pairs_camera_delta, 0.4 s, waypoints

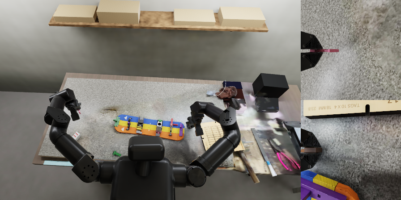R 311 212 1433, -2 45 89, -99 12 -8, 10. L -579 68 1448, -13 24 96, -92 33 -21, 6. Camera 1344, 0 -53 -85

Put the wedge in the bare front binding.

R: position x=+0 y=+0 z=-5 grip=-10 | L: position x=+0 y=+0 z=+0 grip=-6
